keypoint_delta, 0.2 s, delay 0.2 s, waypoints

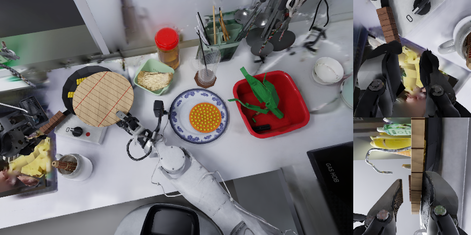R -195 759 272, -74 5 67, 4 100 -3, 19. L -383 631 171, 18 89 43, 57 26 -78, 17. Camera 841, 0 95 33, 100 0 0

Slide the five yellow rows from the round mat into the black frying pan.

R500502499499468503503534501 L501500500497499503502501496
